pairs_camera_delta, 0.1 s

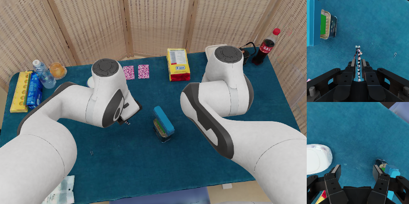R 196 27 899, 2 46 89, -77 57 -28, 62. L -118 54 919, 2 44 90, -76 59 -27, 11. Camera 1072, -1 -46 -89

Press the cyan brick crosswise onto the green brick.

R: position x=+35 y=+7 z=-19 rotation rx=-0.1 ry=-2.5 rz=-3.8 | L: position x=+43 y=-7 z=+7 rotation rx=-1.5 ry=+0.0 rz=+1.6 grip=-11
